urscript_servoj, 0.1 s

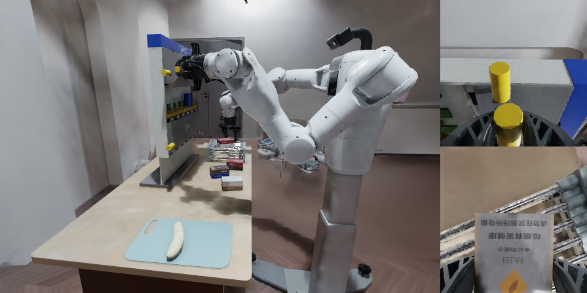R joints 1 -50 -47 -35 -146 -8 -68, 495 -494 103, -6 -17 -98, -95 32 0, 55. L joints 49 -96 -98 -104 -112 25 62, 610 91 497, 87 -50 0, 0 0 100, 20. Camera 317 903 447, 17 -95 -27, -98 -17 0
servoj([0.0261, -0.8798, -0.8258, -0.6061, -2.5509, -0.1354, -1.1877]) # right
rq_move(97) # right
servoj([0.8517, -1.6807, -1.7076, -1.8226, -1.9568, 0.4435, 1.0855]) # left
rq_move(197) # left

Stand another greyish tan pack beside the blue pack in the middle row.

servoj([0.1279, -0.7949, -0.8286, -0.7288, -2.5594, -0.1711, -1.1736]) # right
rq_move(118) # right
rq_move(208) # left
